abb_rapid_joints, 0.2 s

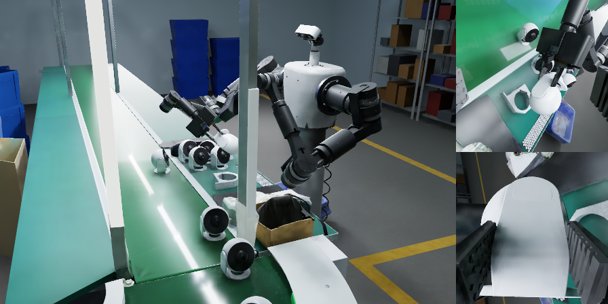R joints -36 85 62 -65 83 125 -12, 437 -104 259, -61 46 -65, 64 -20 -74, 44. L joints 17 75 -49 -106 -77 80 -51, 492 105 436, 24 -79 -56, -55 -59 59, 80. Camera 1034 1676 866, -32 -88 -34, -94 34 0
T_ROB_R: MoveAbsJ [-36.0,84.7,61.6,-65.4,83.1,125.5,-12.4], vmax, fine, tool0;
T_ROB_R: g_MoveTo 44.0;
T_ROB_L: MoveAbsJ [16.8,74.8,-48.7,-105.6,-76.6,80.4,-50.8], vmax, fine, tool0;
T_ROB_L: g_MoveTo 80.0;

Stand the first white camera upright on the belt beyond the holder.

T_ROB_R: MoveAbsJ [-38.2,80.3,67.1,-69.5,93.1,123.6,-24.0], vmax, fine, tool0;
T_ROB_R: g_MoveTo 0.0;
